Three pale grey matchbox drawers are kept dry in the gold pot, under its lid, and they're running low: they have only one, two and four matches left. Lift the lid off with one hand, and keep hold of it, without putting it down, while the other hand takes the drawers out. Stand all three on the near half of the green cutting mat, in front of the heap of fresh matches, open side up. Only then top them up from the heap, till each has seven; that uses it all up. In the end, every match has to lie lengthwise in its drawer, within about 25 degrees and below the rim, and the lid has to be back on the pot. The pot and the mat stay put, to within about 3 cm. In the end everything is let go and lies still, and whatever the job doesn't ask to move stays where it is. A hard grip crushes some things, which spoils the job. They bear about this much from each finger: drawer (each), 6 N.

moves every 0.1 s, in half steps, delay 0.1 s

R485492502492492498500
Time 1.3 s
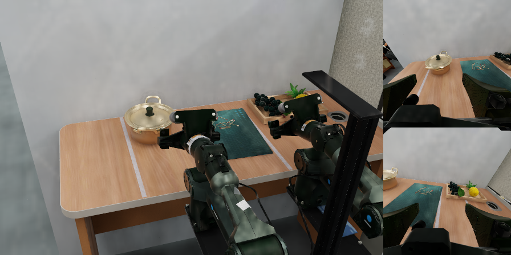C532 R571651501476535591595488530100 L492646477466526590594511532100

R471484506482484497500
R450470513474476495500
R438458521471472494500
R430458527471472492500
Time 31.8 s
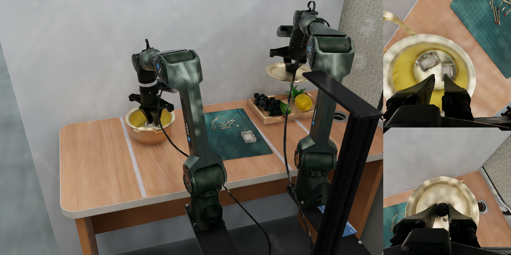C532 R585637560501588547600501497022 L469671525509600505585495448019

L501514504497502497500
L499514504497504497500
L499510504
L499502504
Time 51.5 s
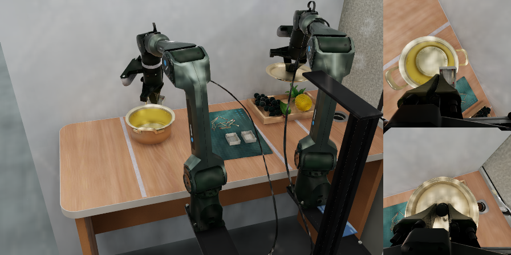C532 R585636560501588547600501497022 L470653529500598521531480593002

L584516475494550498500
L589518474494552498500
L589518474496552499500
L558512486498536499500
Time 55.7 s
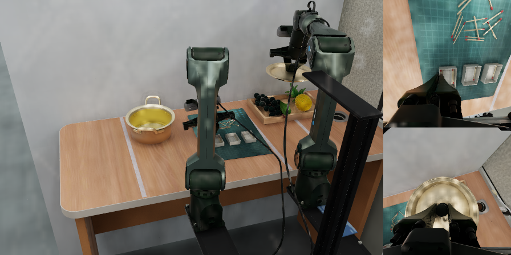C532 R585636560501588547600501497022 L517680512513599499596488524002

hold
L498500499500500500511
L498500499500500500511
L498500499500500500506
hold
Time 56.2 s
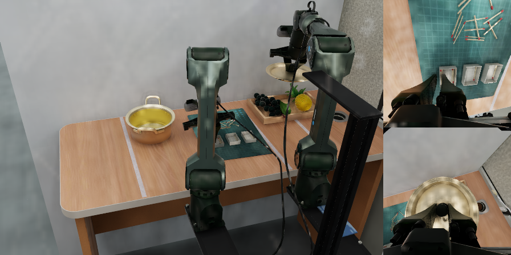C532 R585636560501588547600501497022 L517680512513599499596488524012

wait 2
L500478500
L498456499
L495436496
L491422495499498502500
L477424479505494506500
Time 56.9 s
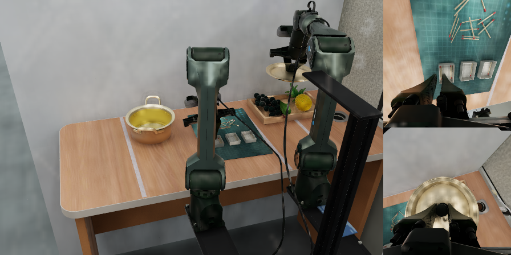C532 R585636560501588547600501497022 L517675511514599498596487523012

L463428462506492508500
L449446448513486512500
L440464435516482515500
L451480446514484515500
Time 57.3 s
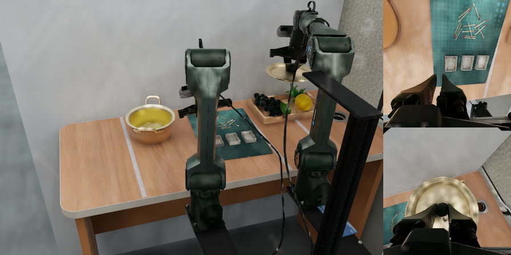C532 R585636560501588547600501497022 L512665505510599504596489527012

R488500499500498500490 L449482452517486513540
R477500500502494501490 L446482451519486514540
R471500500502494501490 L443482446519486514533
R446504499502486501490 L441482443518486516514
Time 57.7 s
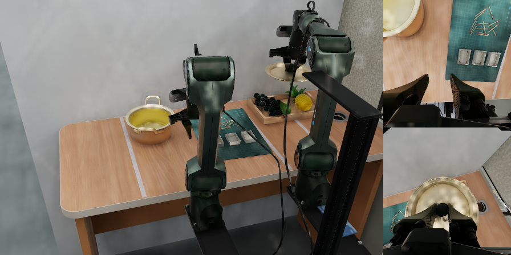C532 R584636560500588547600501498022 L504663495503599512593493535051

R426506497502482501490 L440482441518486516500
R418510495500480500490 L441482443516486515500
R414508494500478500490 L443482444516488515500
R412510493500478500490 L445482445516488515500
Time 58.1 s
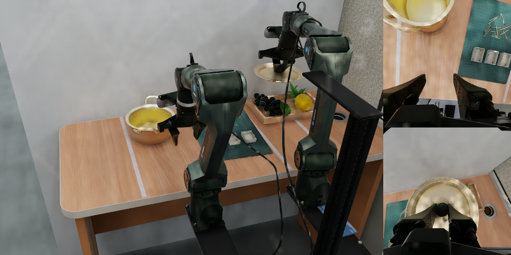C532 R573637560495588547600501508022 L495661485495598521590496543060

R410512493500478500490 L446482443518488516500
R437512496500486500490 L461486462513492512500
R437514496500486500490 L464486465511494512500
R429514494500484500490 L463486464513492512500
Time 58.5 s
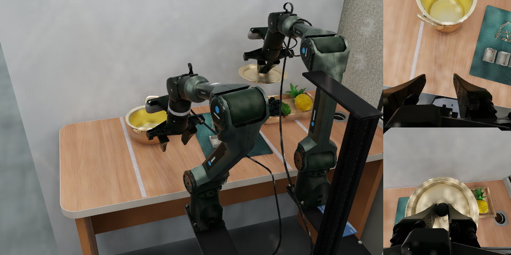C532 R560637559490588546598501520022 L487659476487595527587498549060

R417514492500480500490 L457484456515490513500
R435510496500484500490 L469488470510494509500
R435508496502484501490 L485490487507498506500
R426506495504482501490 L496492499
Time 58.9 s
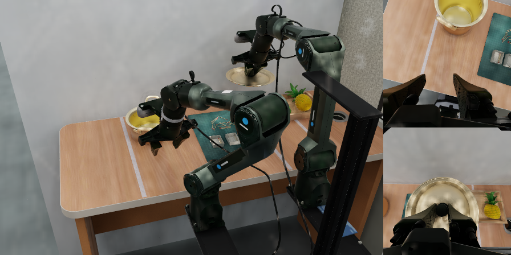C532 R549640557486589544596501529022 L481658470481593531585500553060

R415506492504480501490 L498494501
R433504495502484501490 L498494501
R433504493502486501490 L498494501
R428504491502484501490 L498496501
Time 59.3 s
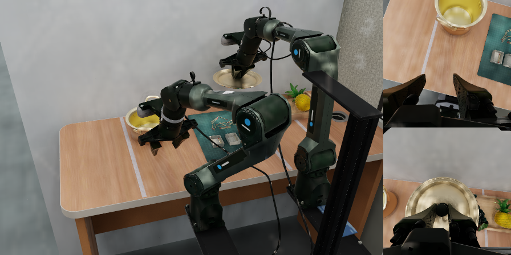C532 R537641555481589543592501539022 L481657470481593532585500552060

R417506486502480501490
R434506489502484501490
R435506487502484501490
R427506485501482502490
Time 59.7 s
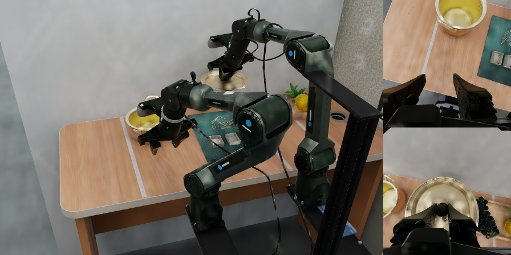C532 R526642553478589541588500547022 L481657470480592533585500553060

R416506482501480502490
R432504484501484502490
R431506480502484501490
R426506476500482500490
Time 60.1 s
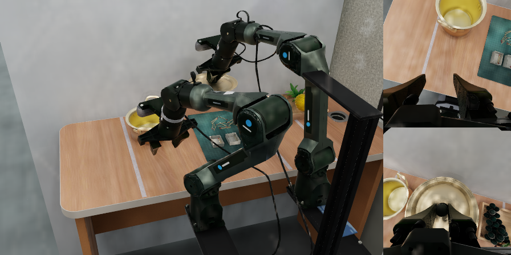C532 R515643550474589539583500555022 L481657470480592533585500553060

R416508474499480502490
R438506478500484500490
R439508472500484500490
R430508467500484500490
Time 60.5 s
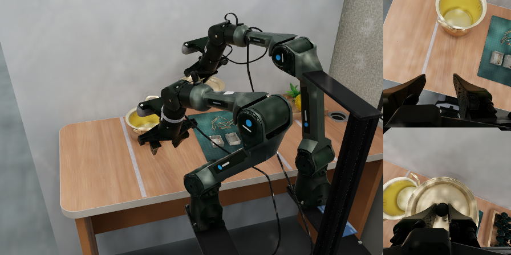C532 R504644546470588536578500563022 L481657470480592533585500553060

R419510462498480499490
R438508470498486499490
R442510469498486499490
R435510465498484499490
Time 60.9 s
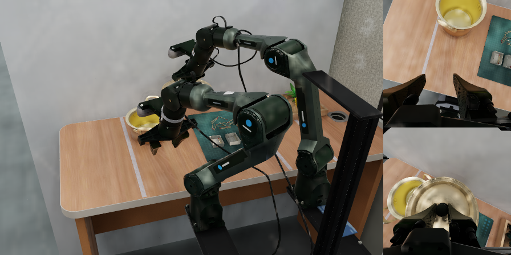C532 R493645542467588534572500570022 L481657470480592533585500553060

R424510459498482499490
R442508464498486499490
R442510462498484499490
R435510460498482499490
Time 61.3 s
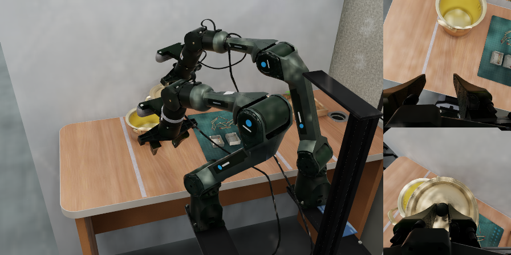C532 R483646537464588531566500575022 L481657470480592533585500553060

R423510457498480499490
R444508463498486499490
R445514461498484499490
R444516463498482499490
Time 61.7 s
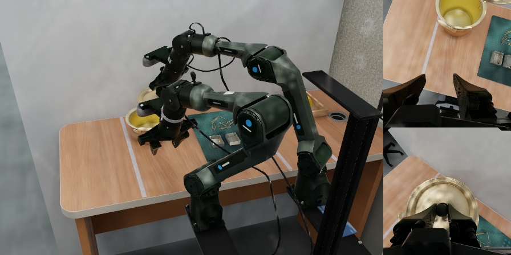C532 R473648532462588528559500581022 L481657470480592533585500553060

R444516465498482499490
R458514471496486499490
R473522478496492499490
R486528485
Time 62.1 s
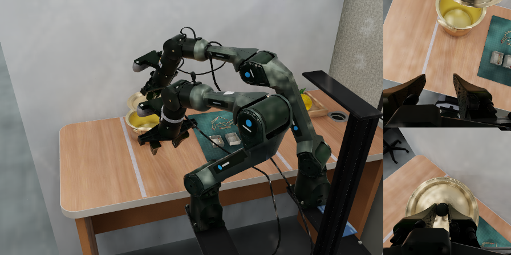C532 R466650528460588525553500585022 L481657470480592533585500553060

R490530491
R490530493
R490530491
R490528491
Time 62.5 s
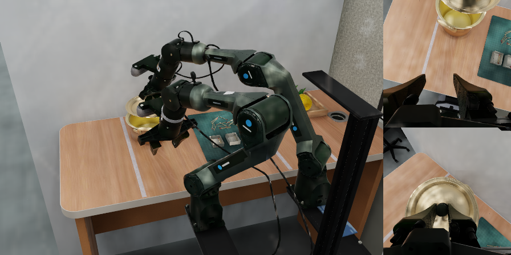C532 R465653528460588524552500585022 L481657470480592533585500553060

R490526491
R490526491
R490524491
R492520491
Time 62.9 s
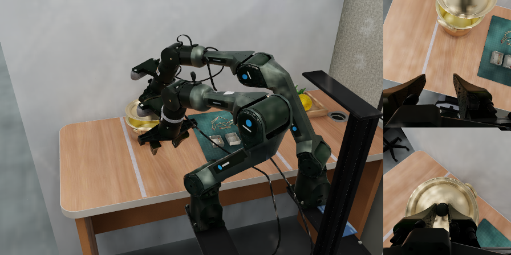C532 R464656528460588524552500586022 L481657470480592533585500553060

R494514492
R496510493
R496508493
R496508493
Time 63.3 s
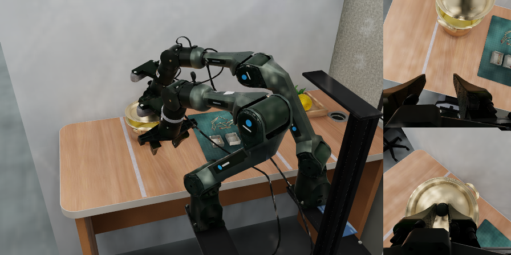C532 R464658528460588524552500586022 L481657470480592533585500553060

R496506493
R497504495
R499502498
hold
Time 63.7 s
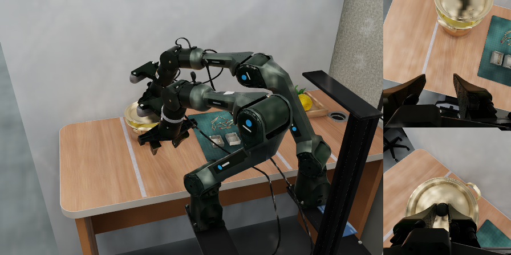C532 R463658527460588524552500586022 L481657470480592533585500553060

R500518500502502501490
R500534500
R500528500
R499512502
R504506501
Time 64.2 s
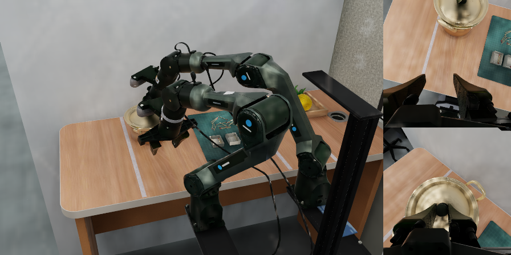C532 R463662527459588524552501585022 L481657470480592533585500553060

R504506501
R504506501501500498520
R504506501501500498520
R504504501501500498512
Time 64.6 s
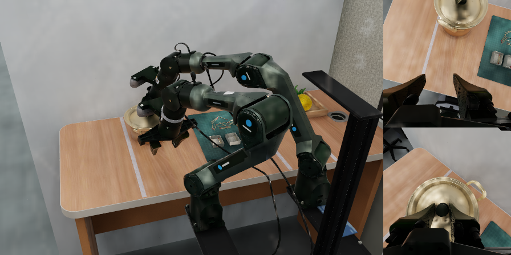C532 R463662527459588524553501585034 L481657470480592533585500553060

hold
hold
hold
R507480496
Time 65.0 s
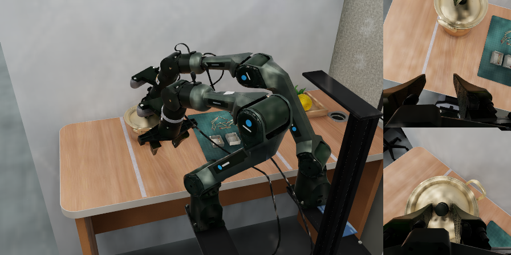C532 R463663527459588525552500585040 L481657470480592533585500553060

R513460491
R536446490497504497500
R557436491493510494500
R576454495488520492500
R591476503482530489500
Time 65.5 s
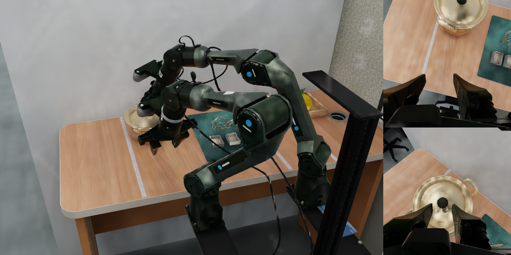C532 R468655525461589524554501584040 L481657470480592533585500553060

R573494507486526490500
R575500507484528489500
R581500507484530489500
R571498506486524490500
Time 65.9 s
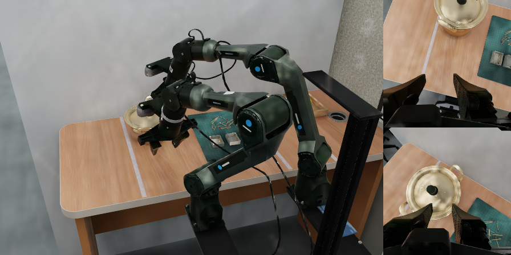C532 R479654525469592522566504575040 L481657470480592533585500553060

R577502508484526489500
R584506506482530489500
R570506504486526492500
R574512503484526491492
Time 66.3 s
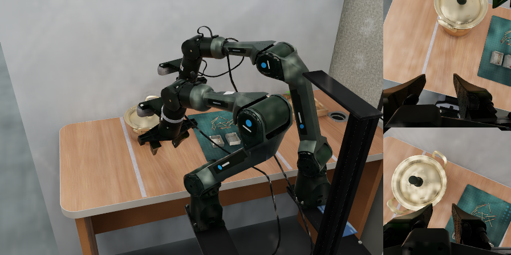C532 R491655527478596519577505564040 L481657470480592533585500553060

R579518502484526491492
R575518501484524491485
R577524501484526491485
R577528500484526491485
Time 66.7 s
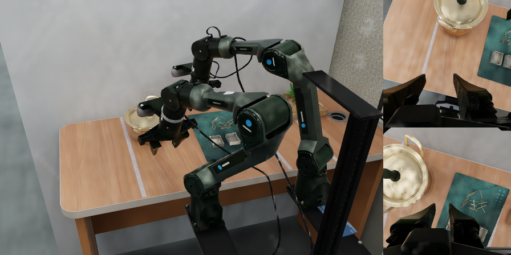C532 R502659528485598515585505553024 L481657470480592533585500553060

R579530500484526491489
R581534501484526491494
R577536501484524491500
R568534501485524494500
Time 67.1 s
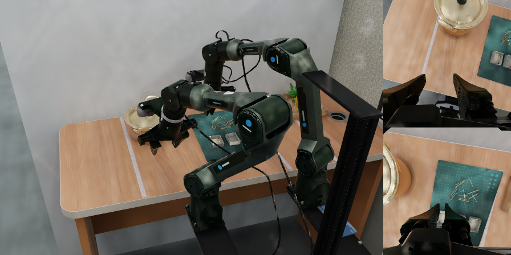C532 R515665529493599509591503541010 L481657470480592533585500553060

R550524500488518497500
R540520499490516497500
R533516501492514498500
R529516502494512498500
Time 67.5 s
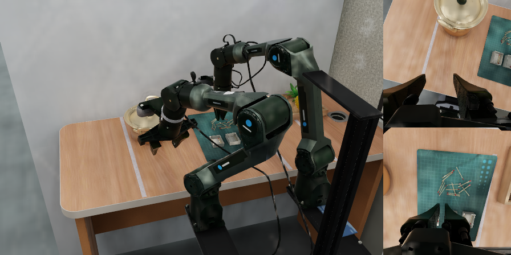C532 R524669529497600504595501532010 L481657470480592533585500553060

R525516501494510498500
R521514500494508498500
R519514499494508500500
R519514499494508500500
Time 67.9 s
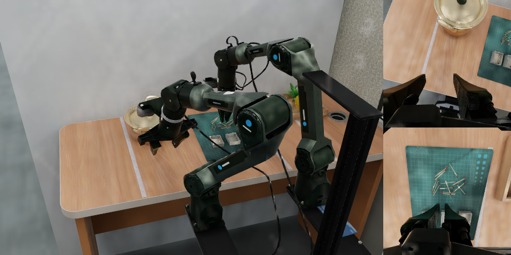C532 R527671529499600502596500528010 L481657470480592533585500553060

R519514499494508498500
R517512499494508498500
R513510498496506499500
R509506498496504501500
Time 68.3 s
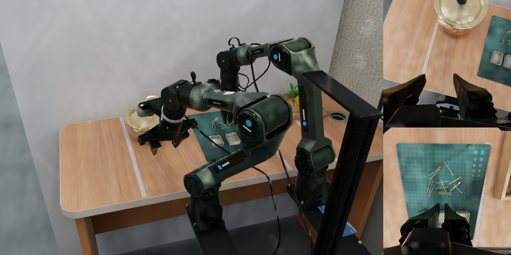C532 R530673530500600501597500525010 L481657470480592533585500553060

R505504497
R502504499
R502504499
R503502497
hold
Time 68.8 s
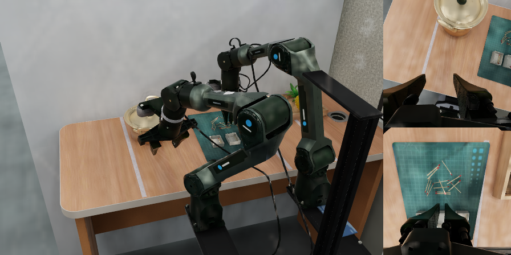C532 R531673530500600500597500524010 L481657470480592533585500553060

hold
hold
hold
hold
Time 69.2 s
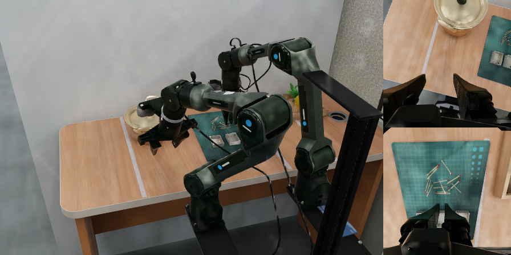C532 R531674530499600500597501523010 L481657470480592533585500553060

R500500513501488498500
R499502527502476499500
R493500544504464499500
R490498557506458500500
R488496561506454500500
